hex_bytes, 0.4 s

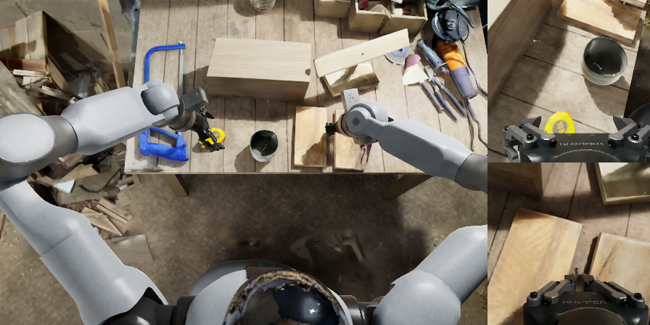R 284 1157 478, -6 95 30, 98 0 20, 11. L -68 1069 431, 44 89 12, 33 -4 -94, 101. Camera 1169, 0 95 30, 100 0 0

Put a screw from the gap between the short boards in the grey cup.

80C7FD84C800803801E63800800800800800800000
